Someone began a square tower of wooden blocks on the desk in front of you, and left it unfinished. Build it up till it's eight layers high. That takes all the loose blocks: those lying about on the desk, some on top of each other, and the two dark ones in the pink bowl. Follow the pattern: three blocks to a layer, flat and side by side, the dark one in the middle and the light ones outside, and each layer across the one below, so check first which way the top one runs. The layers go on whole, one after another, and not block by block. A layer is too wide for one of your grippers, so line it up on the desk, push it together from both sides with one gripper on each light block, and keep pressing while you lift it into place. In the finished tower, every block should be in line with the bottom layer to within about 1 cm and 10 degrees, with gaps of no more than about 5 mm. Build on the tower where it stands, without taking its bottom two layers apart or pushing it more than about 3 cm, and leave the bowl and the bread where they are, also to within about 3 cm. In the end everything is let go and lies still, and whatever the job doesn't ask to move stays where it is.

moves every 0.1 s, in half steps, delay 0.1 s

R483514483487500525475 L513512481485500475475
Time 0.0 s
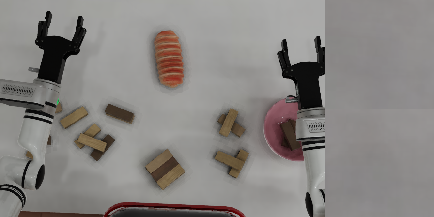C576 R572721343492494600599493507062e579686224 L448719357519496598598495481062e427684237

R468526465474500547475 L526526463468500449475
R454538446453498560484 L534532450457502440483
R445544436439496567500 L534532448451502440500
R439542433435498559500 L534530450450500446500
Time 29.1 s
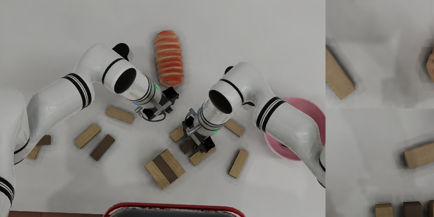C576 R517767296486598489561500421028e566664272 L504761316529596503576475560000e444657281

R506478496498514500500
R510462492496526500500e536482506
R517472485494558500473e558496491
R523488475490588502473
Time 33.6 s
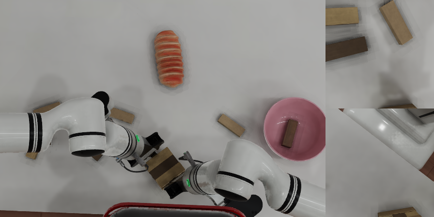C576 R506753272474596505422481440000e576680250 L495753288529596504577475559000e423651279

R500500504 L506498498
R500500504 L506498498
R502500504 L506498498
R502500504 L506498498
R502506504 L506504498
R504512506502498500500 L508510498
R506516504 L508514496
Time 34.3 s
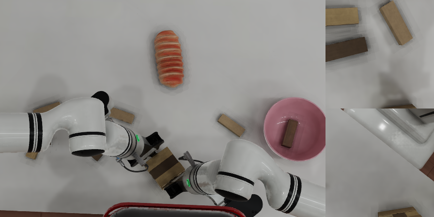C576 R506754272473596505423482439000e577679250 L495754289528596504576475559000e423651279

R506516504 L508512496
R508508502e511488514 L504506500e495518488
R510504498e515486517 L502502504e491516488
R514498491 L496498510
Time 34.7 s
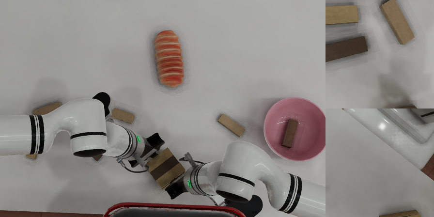C576 R507756272473596506423482439000e579678251 L495755289529596503577474559000e422653278

R517498485 L489496517
R540498498502498496537 L455496522500484506537
R563500511504496496537 L423496525499472512537
R590498538508490496528 L379496521497454522529
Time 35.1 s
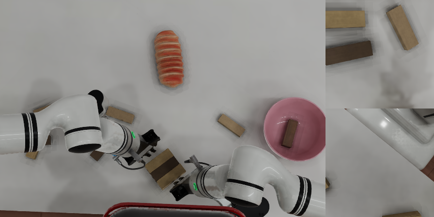C576 R510754272472596507424483437018e583676251 L491754290528596504573477565017e419653277

R607496557512486495509 L351492527495436528510
R602496588516486493500 L337492527496430534500
R583496602516486495500 L337492529496426534500e467490481
R569496617516486495500 L339490525493428532500e471492483
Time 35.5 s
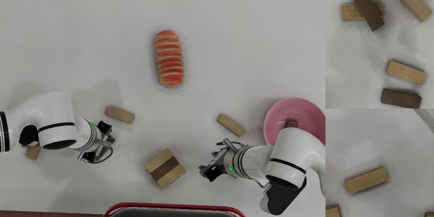C576 R528752289472595515434492426036e596667252 L459753294503600506533493594036e411649274

R567498615514488495500 L337490525493428532500
R554500590510492498500e507480516 L367492524497446526500
R545502564506498498500e502490508 L399494519499464518500
R525504527 L444498510498482510500
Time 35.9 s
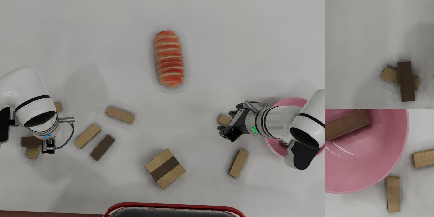C576 R537751306472594520440499420036e599662256 L436751297486599500498500600036e407647272

R514504505 L474498509500492504500
R508506494 L494500506
R510506494 L492500506
R510506494 L490500504
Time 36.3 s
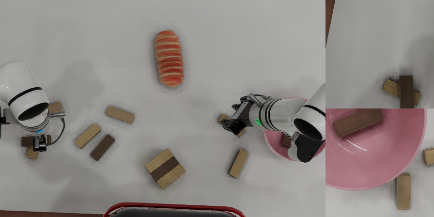C576 R538751309472593522439500420036e599661256 L432751297484599498492501600036e406646272

R510506494 L490500506
R508506494 L494500504
R506504496 L496500504
R504502498
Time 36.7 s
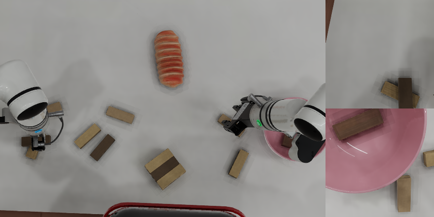C576 R539752309472594521439500420036e599661256 L431751298483599499492500600036e406646272

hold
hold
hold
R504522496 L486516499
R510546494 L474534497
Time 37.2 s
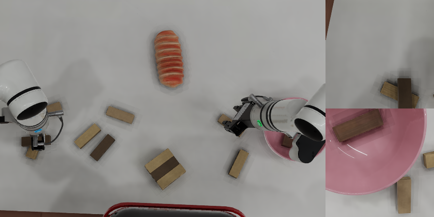C576 R539753309473594521439500421036e599662255 L430752299484599499492500600036e406647271

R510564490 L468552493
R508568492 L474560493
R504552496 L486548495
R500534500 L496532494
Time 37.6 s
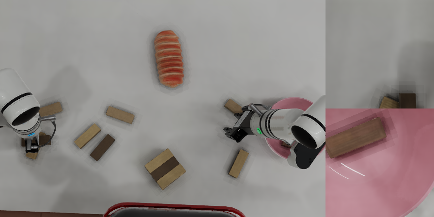C576 R541764307473594520439500420036e597666253 L424761298483599499492500600036e405651269

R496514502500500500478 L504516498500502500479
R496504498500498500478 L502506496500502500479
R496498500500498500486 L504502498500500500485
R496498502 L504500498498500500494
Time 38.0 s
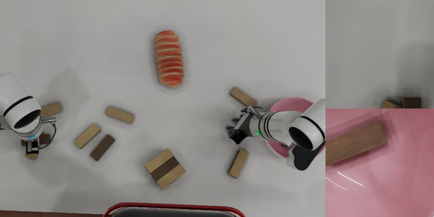C576 R542767307473594520439500420015e596667253 L424764298483598499492499600021e406652268

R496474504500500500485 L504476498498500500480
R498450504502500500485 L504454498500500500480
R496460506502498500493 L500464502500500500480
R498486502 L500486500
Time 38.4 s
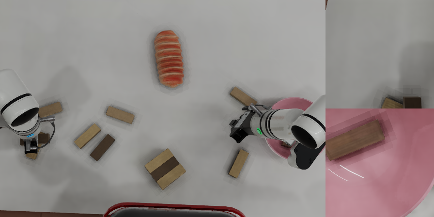C576 R542761307473594520439500420000e598665254 L424758298483598499492500600021e405650269

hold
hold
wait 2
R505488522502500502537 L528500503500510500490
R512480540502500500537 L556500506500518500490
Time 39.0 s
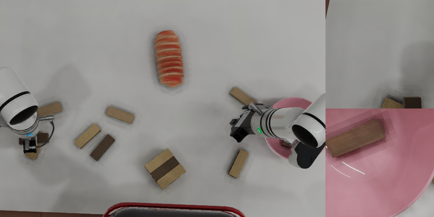C576 R541761307473594520440499420004e598664255 L425758298482598499493500600021e406649270

R525466573502502500529 L603504509500536498490
R528458589500502500509 L627504510500550500490
R528462581 L643504512500558500490
R519472557 L641502512500560500490
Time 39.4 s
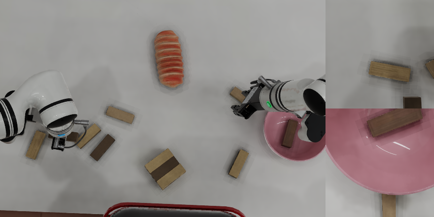C576 R546753323473594521440500420036e596659261 L449758300483599504526500597021e420652277

R509488526 L639502514500560500490
R505496512 L639504512500560500490
L641504512500558500490
L641506512500556500490
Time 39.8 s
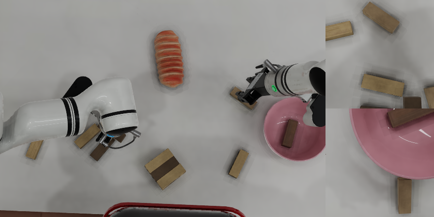C576 R547752326473594521439500421036e595657264 L473759303486598510560500580021e438654281

L611524511500540500490
L580542506500526498490
L536542502500510500505
L514534499
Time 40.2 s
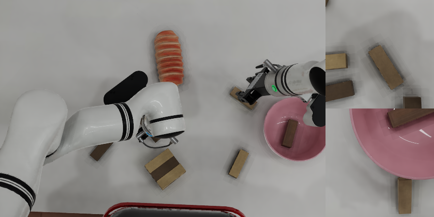C576 R547752326473594521439500421036e595657264 L494765305490599513579500561021e456657279

L500518500502500502514
L500506498500500500507
L500500498
L500498498
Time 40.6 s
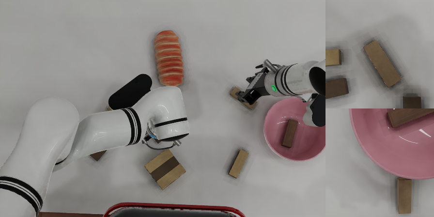C576 R547752326473594521439500421036e595657264 L494767305489598514579500561029e458658278

L490472504498490498500
L480448507496480494500
L455446526493454488509
L437458531487432483509
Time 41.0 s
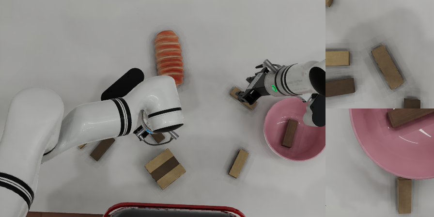C576 R547752326473594521439500421036e595657264 L491760306491599510571499570029e453655281

L429468535487432485506
L437474531489442486500
L467486515494468492500
L486496507498490498500
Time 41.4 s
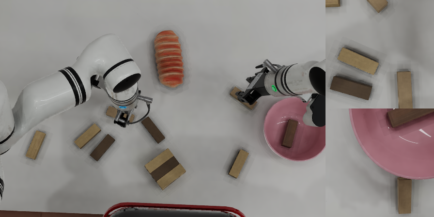C576 R547752326473594521439500421036e595657264 L478754313499600500535500594036e439652283

L504502496
hold
hold
R504522496 L490522502
R510544494 L480542507
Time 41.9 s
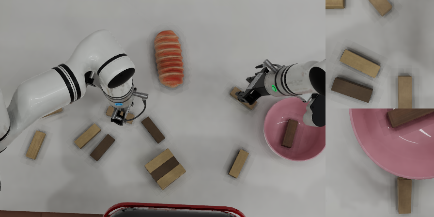C576 R547753326473594521440500420036e594659264 L478755313500600500535500593036e439653283

R515566487 L472558507
R516572489 L476564505
R508554492 L486548503
R504534496 L494532500
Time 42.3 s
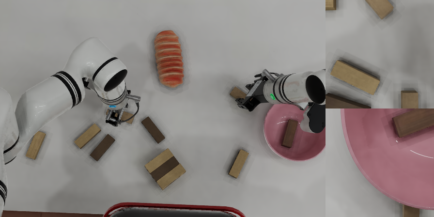C576 R549765324473594521440500420036e591663263 L474766314500600500535500594036e441657280

R502516498500500500478 L502514500500498498479
R502506500500500500478 L502506498500500498479
R500502500500500500486 L500502498500500500486
R500500500500500500494 L500500500500500500494
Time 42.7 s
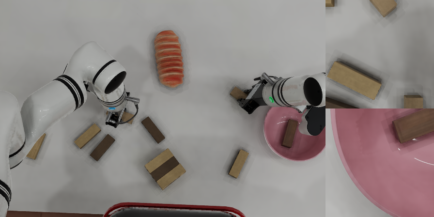C576 R549767324473594521440500420021e590664262 L474768314500600500535500594021e441658280

R502476500500500500479 L500476500500500500479
R502454500500500500479 L500452500500500500479
R504466500500498500480 L496464502502500500480
R504490498 L498486504
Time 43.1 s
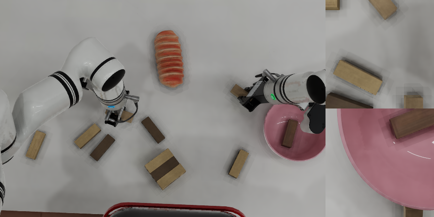C576 R549762324472594521439500420021e592662262 L474762314501600500534500594021e439656281

hold
hold
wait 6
R476498493500504500490
R451496486500506500490
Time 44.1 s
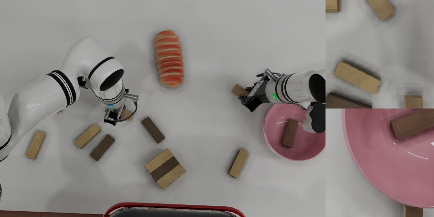C576 R549761324473594521437499422021e591662263 L474762314501600500534500594021e438656281

R407496472502508500490
R382494465502512498490
R360492460502510500490
R362490462502512500490
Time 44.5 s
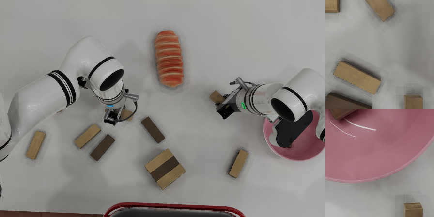C576 R529760318476594524428500430021e584666264 L474762314501600500534500594021e438656281

R364494460502514500490
R366496460502514500490
R401518470500508500490
R435538481500502500490
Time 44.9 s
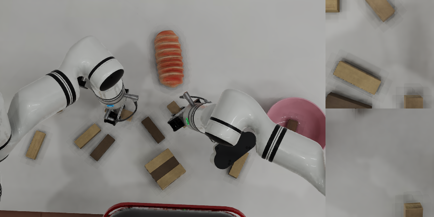C576 R507760311479594526422499438021e570671265 L474762314501600500534500594021e438656281

R478540495502502498505
R488528497
R498514500502500500514
R498506498500500500506e501486514
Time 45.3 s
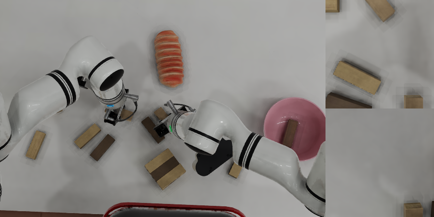C576 R502767310480594527421500439024e563672264 L474762314501600500534500594021e438656281

R496498500e503482520
R498492504
R500478502502496500500
R498464500
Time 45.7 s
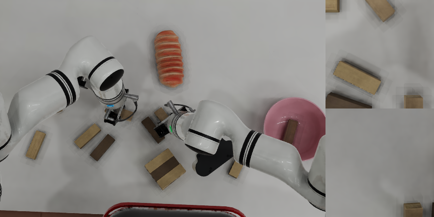C576 R502766310480594527421500439027e563670266 L474762314501600500534499594021e438656281

R500470506506462494500 L517498479500520500490
R500480506512428489500e526458535 L534494460500538502490
R509488512515420487473e528456535 L551494440498558500490
R509492512515418487473 L559494433498572500490
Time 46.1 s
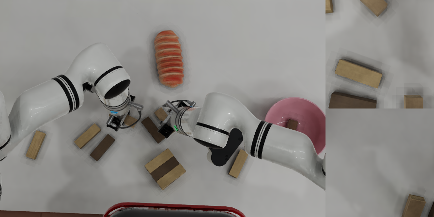C576 R502761310476594524446508416021e567665270 L478761309500600500551500586021e438656281

R507496512513420487485 L551516442498560500490
R511500514513422487500 L540536456500544500490
R511500514515422487500 L519536477500520500505
R511500514515420487500 L508528490
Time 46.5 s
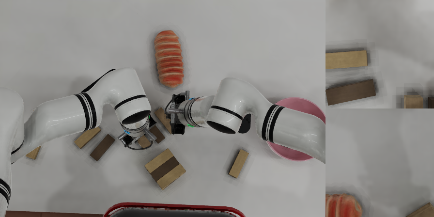C576 R504761312472594517513521403000e569658275 L487765299500600500579500561021e442658280

R511500514513420487500 L500516500500500500514
R511502516513424487500 L504508498500500498506
R506502510508458494500 L506500498
R500500502500492500500 L504496496
